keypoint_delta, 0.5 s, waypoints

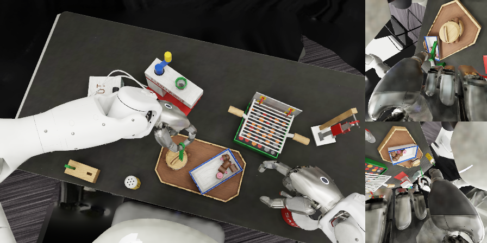R 207 761 42, -70 72 0, -1 -1 -100, 59, tips -49 -66 203, -45 -136 202, -17 -80 100, 3 -81 93, 21 -87 83. L 3 815 149, 19 81 -55, 62 34 71, 6, tips -29 95 192, -30 108 193, -12 80 100, 7 81 93, 26 87 83. Camera 972, 0 96 26, 100 0 0

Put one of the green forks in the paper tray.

R500500500500500505500500496t500500500i500500500m500500500 L589562479449484463461475472r500500500
